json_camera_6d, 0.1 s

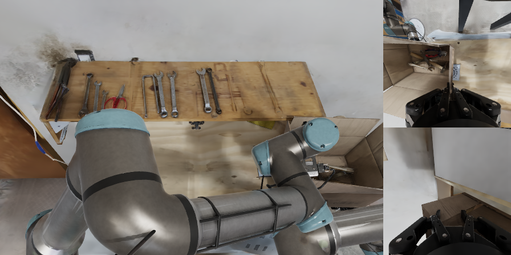R 591 219 1103, -43 -89 13, -88 38 -29, 62. L 340 86 899, 15 23 96, -99 9 13, 4. Camera 1068, 3 -55 -83
{"right": {"position": [0.591, 0.219, 1.103], "rotation": [-0.205, 0.240, 0.949, -0.878, 0.385, -0.287], "gripper": 0.062}, "left": {"position": [0.340, 0.086, 0.899], "rotation": [0.060, 0.968, -0.243, -0.987, 0.094, 0.130], "gripper": 0.004}}

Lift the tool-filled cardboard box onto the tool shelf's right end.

{"right": {"position": [0.594, 0.164, 1.027], "rotation": [-0.206, 0.238, 0.949, -0.877, 0.386, -0.287], "gripper": 0.062}, "left": {"position": [0.339, 0.028, 0.823], "rotation": [0.081, 0.965, -0.248, -0.976, 0.128, 0.178], "gripper": 0.000}}
